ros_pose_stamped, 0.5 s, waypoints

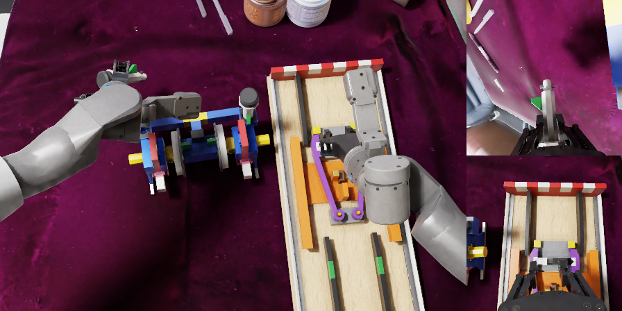R 503 -146 127, 60 13 -79, 21 -98 0, 29. L 589 236 116, 60 14 -78, -80 9 -60, 18. Camera 126 13 1113, 32 2 -95, 6 -100 0
right_pose: {position: {x: 0.5028, y: -0.1464, z: 0.1270}, orientation: {x: -0.941, y: -0.101, z: -0.321, w: 0.033}}
right_gripper: {position: 0.0294}
left_pose: {position: {x: 0.5890, y: 0.2362, z: 0.1157}, orientation: {x: -0.653, y: 0.682, z: -0.167, w: 0.283}}
left_gripper: {position: 0.0177}

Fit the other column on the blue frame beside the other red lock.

right_pose: {position: {x: 0.5030, y: -0.1464, z: 0.1271}, orientation: {x: -0.941, y: -0.101, z: -0.321, w: 0.033}}
right_gripper: {position: 0.0300}
left_pose: {position: {x: 0.5537, y: 0.2201, z: 0.1370}, orientation: {x: -0.452, y: 0.821, z: -0.084, w: 0.339}}
left_gripper: {position: 0.0000}
